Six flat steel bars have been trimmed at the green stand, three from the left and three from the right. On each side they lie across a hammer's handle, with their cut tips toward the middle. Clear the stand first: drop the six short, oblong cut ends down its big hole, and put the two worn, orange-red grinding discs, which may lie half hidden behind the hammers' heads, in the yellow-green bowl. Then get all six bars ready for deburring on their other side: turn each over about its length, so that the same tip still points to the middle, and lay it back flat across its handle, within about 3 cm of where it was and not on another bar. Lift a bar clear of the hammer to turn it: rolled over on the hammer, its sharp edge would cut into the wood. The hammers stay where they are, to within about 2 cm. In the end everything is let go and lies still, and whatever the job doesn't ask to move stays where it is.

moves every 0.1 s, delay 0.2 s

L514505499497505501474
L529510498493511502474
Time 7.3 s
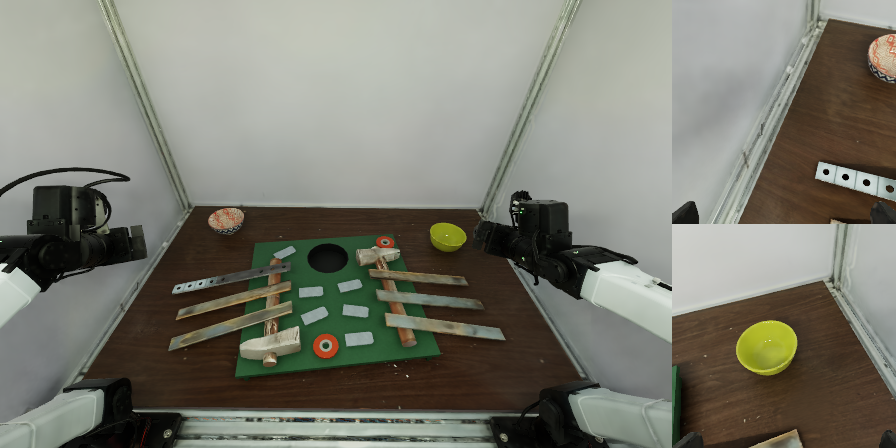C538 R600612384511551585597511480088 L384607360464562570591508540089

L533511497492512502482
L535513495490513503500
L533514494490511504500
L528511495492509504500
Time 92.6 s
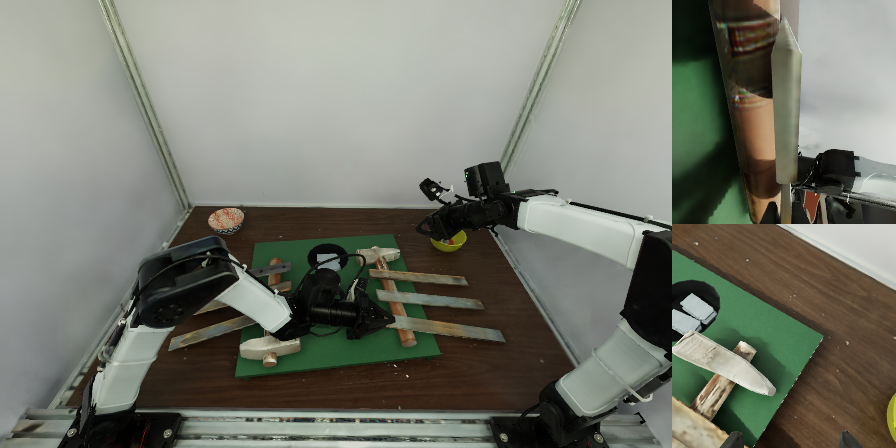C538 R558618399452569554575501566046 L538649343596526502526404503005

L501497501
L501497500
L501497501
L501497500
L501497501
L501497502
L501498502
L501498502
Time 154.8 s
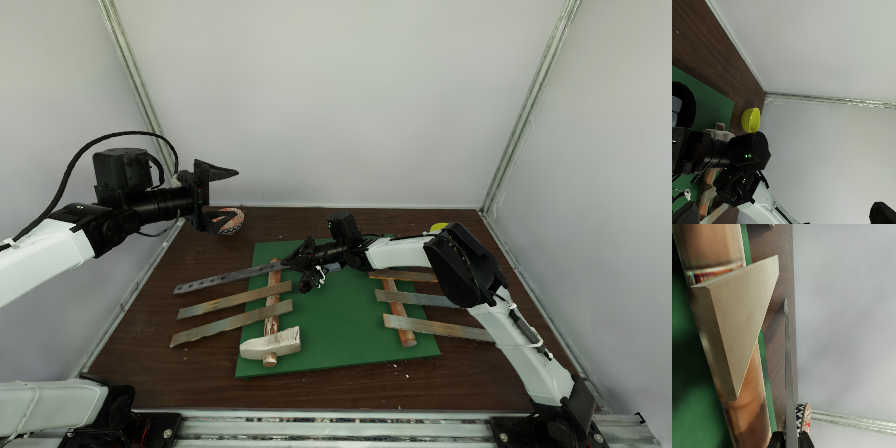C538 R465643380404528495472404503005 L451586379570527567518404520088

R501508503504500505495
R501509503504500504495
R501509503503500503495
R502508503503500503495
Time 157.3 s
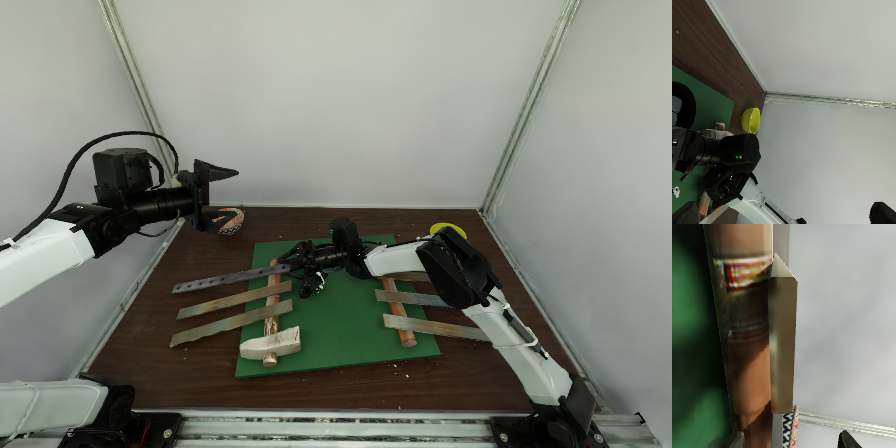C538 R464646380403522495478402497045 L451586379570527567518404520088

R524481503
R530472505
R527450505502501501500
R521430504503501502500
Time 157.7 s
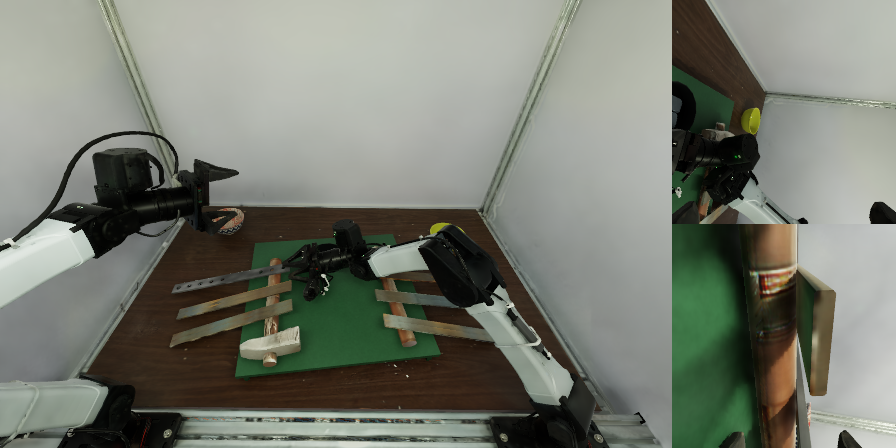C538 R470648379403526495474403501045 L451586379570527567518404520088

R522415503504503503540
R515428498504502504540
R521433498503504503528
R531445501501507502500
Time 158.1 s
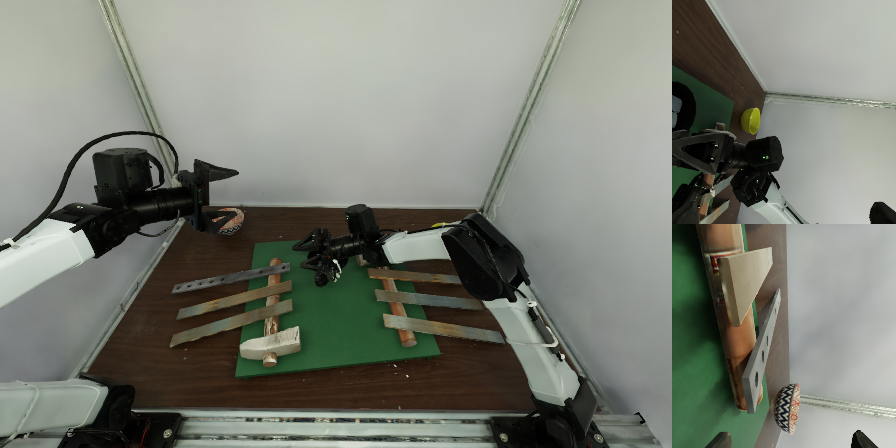C538 R476634381403526498474403501071 L451586379570527567518404520088

R542449503499510500500
R551443506499513500500
R554435508501515502500
R556438507501516502500
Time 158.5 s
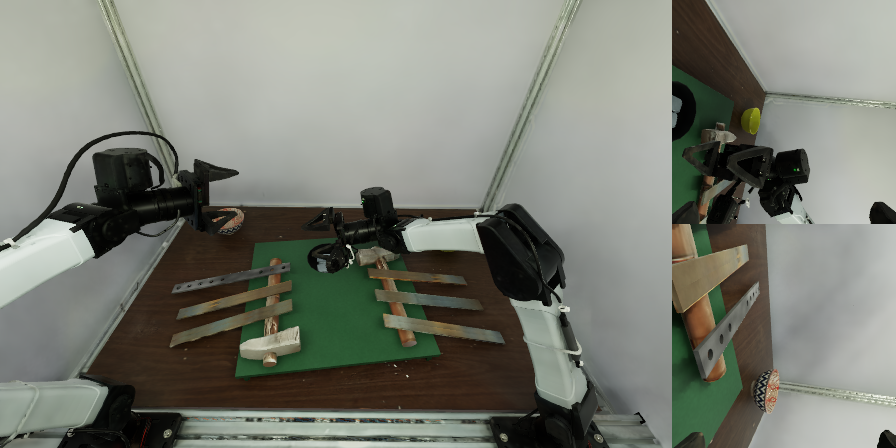C538 R485621381403525504475403501086 L451586379570527567518404520088

R558447506500516501500
R554460506499515500500
R549469506498514500500
R544475505498513500500
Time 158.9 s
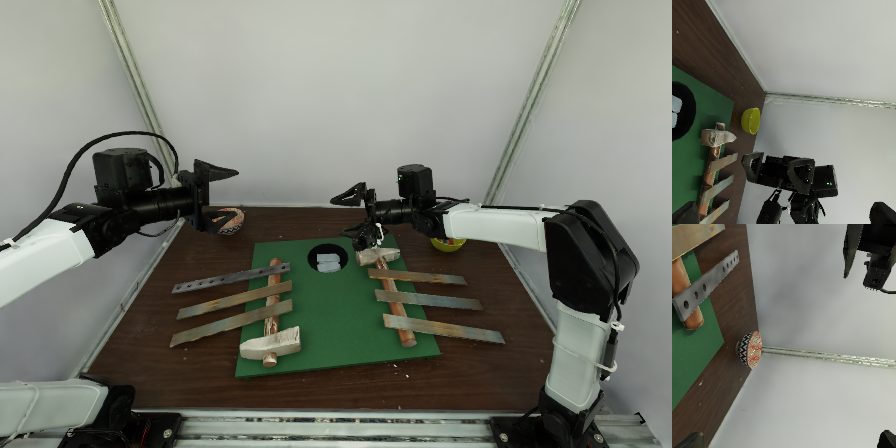C538 R504602384405523520477403502086 L451586379570527567518404520088

R542477503498513500500
R543476503498513501500
R543474503499513501500
R544473504499513501500
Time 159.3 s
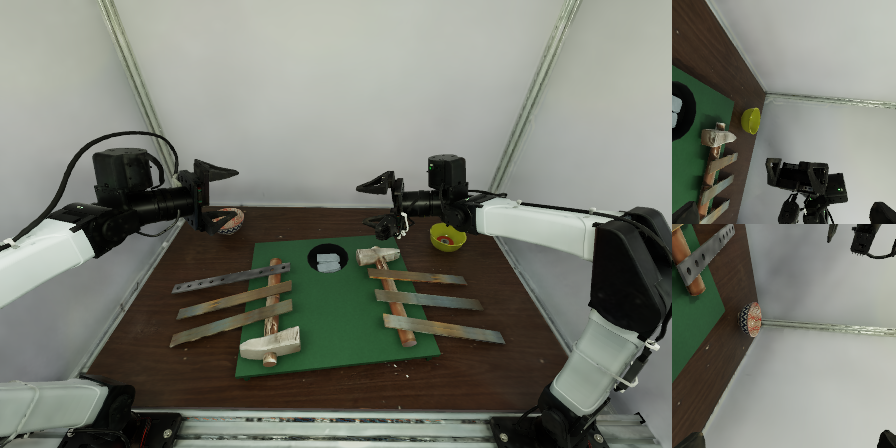C538 R518596385408524531476403506086 L451586379570527567518404520088

R544476504499513501500
R542480503499512501500
R531486502498509501500
R526488501498508501500
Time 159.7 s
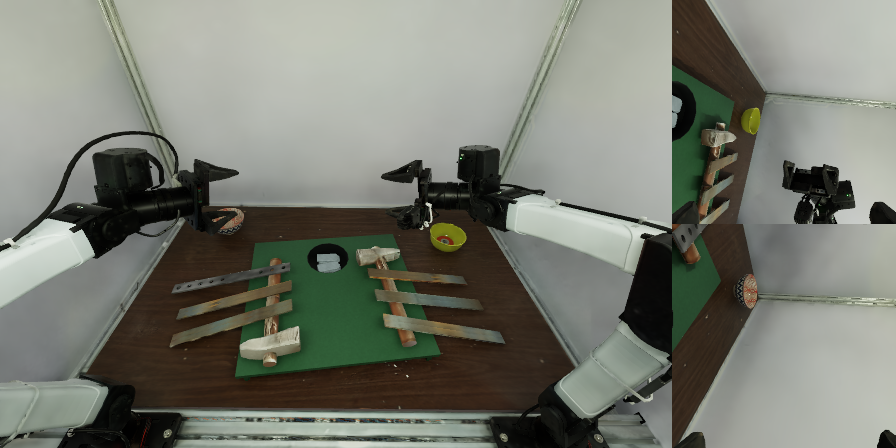C538 R529590387412523540478403508086 L451586379570527567518404520088

R521490501498507501500
R522491501499507500500
R520489501499506501500
R517489500500506501500
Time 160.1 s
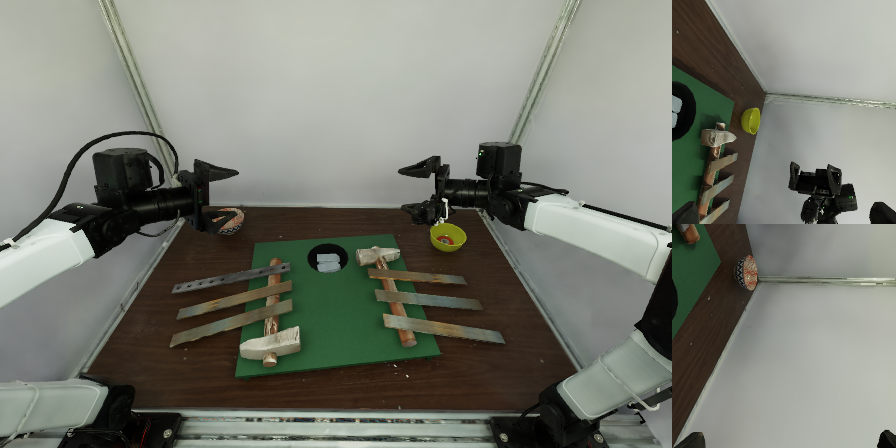C538 R537587388415524546478403510086 L451586379570527567518404520088

R514490500500505501500
R512491499500504501500
R512491500500504501500
R512491500500504501500
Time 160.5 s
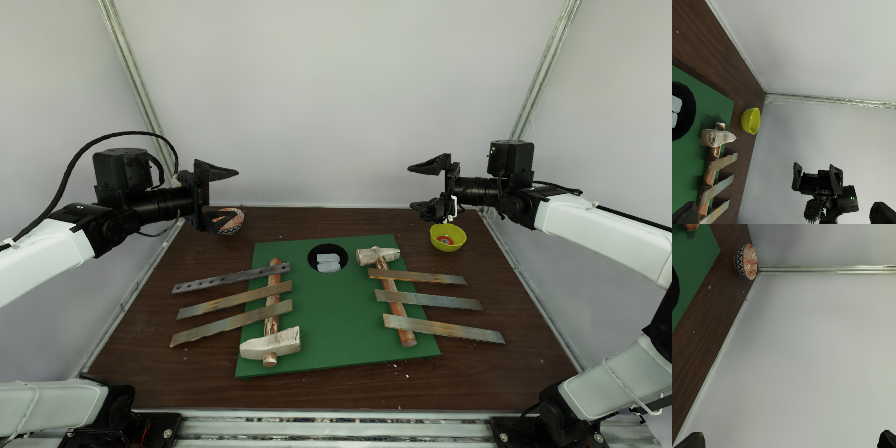C538 R542586389417524550479403511086 L451586379570527567518404520088

R511491500500504501500
R508491499500503501500
R505492498
R503492498
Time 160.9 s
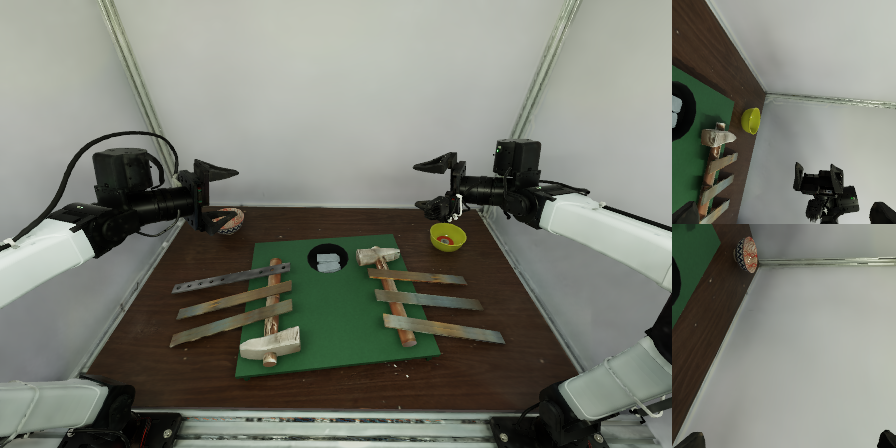C538 R545585389418525552479403513086 L451586379570527567518404520088

R503492499
R503492499
R503492499
R503492499
R502494500
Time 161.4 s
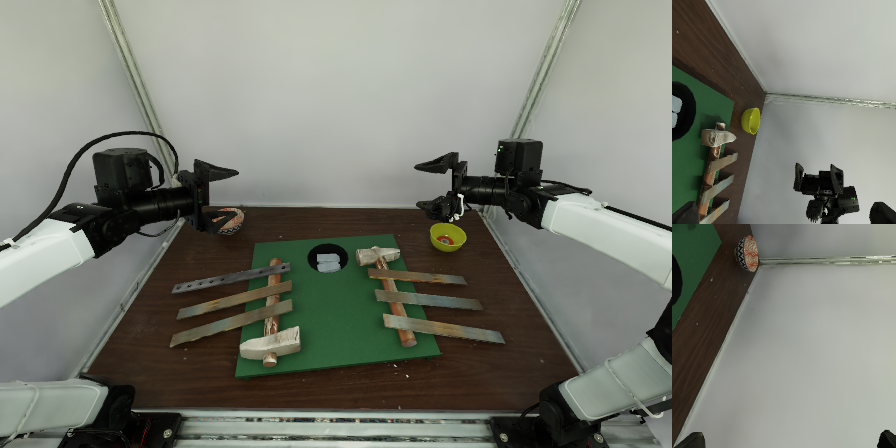C538 R545585389418525552479403513086 L451586379570527567518404520088

R501497501
hold
hold
hold
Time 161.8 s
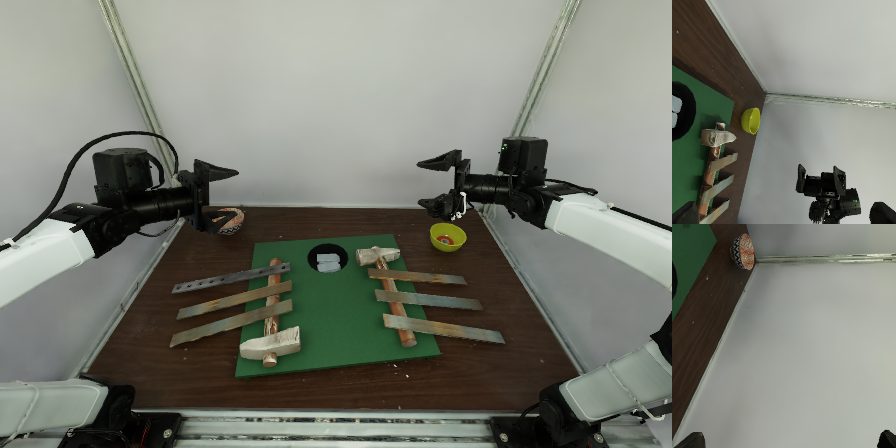C538 R546583388419524553480403513086 L451586379570527567518404520088

hold
hold
hold
hold
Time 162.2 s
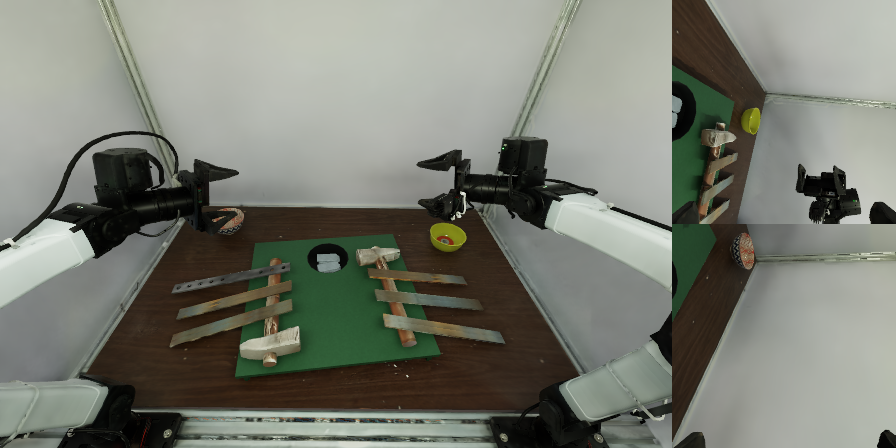C538 R546583389419524553480403513086 L451586379570527567518404520088

hold
hold
hold
hold
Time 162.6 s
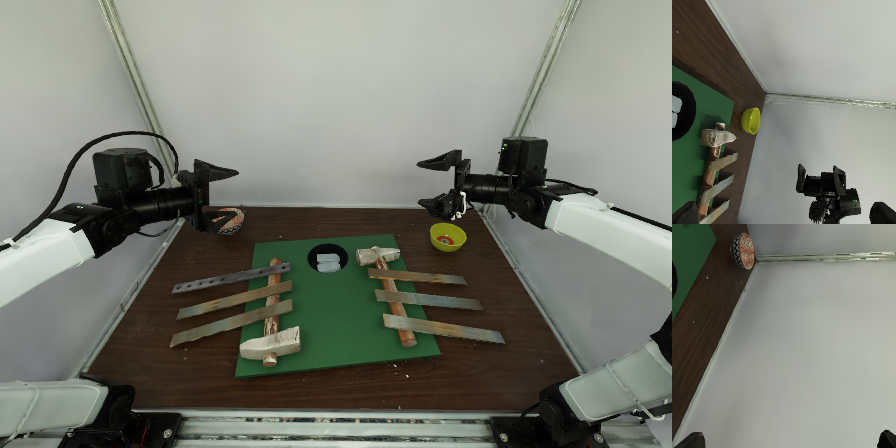C538 R546583389419524553480403513086 L451586379570527567518404520088

hold
hold
hold
hold
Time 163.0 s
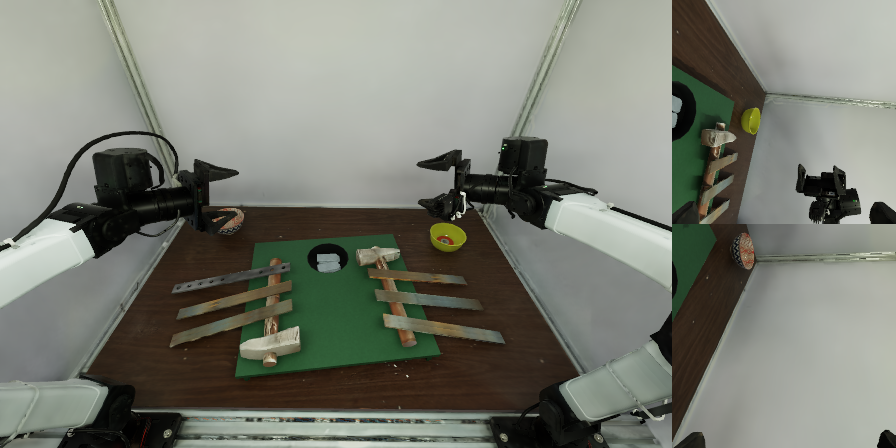C538 R546583389419524553480403513086 L451586379570527567518404520088

done
